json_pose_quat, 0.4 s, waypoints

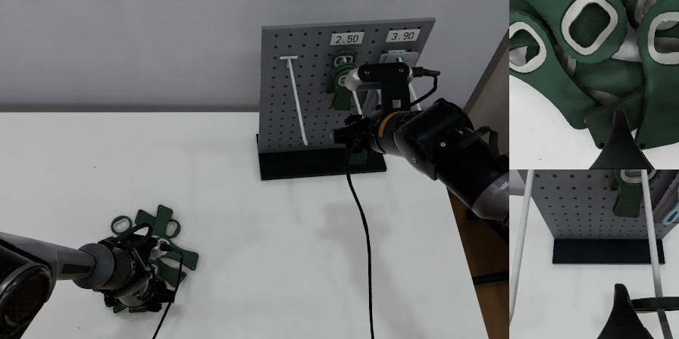R 413 -162 319, 63 6 -78, 9 -100 0, 45. L 230 237 25, 6 13 -99, -13 -98 -14, 48. Camera 7 23 844, 53 -1 -84, -1 -100 1
{"right": {"position": [0.413, -0.162, 0.319], "rotation": [0.015, -0.942, -0.042, -0.334], "gripper": 0.045}, "left": {"position": [0.230, 0.237, 0.025], "rotation": [0.068, -0.995, 0.066, -0.027], "gripper": 0.048}}

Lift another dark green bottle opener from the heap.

{"right": {"position": [0.437, -0.159, 0.320], "rotation": [0.015, -0.939, -0.042, -0.340], "gripper": 0.032}, "left": {"position": [0.230, 0.235, 0.025], "rotation": [0.064, -0.995, 0.064, -0.028], "gripper": 0.021}}
